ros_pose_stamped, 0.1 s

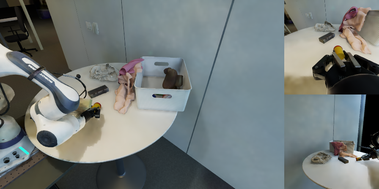R 364 -238 34, 79 44 -43, 48 -88 -3, 37. Camera 65 -838 612, 60 51 -62, 65 -76 0
pose: {position: {x: 0.3642, y: -0.2381, z: 0.0337}, orientation: {x: -0.821, y: -0.201, z: -0.514, w: 0.145}}
gripper: {position: 0.0371}

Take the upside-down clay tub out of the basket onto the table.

pose: {position: {x: 0.3699, y: -0.2479, z: 0.0337}, orientation: {x: -0.817, y: -0.212, z: -0.517, w: 0.141}}
gripper: {position: 0.0005}
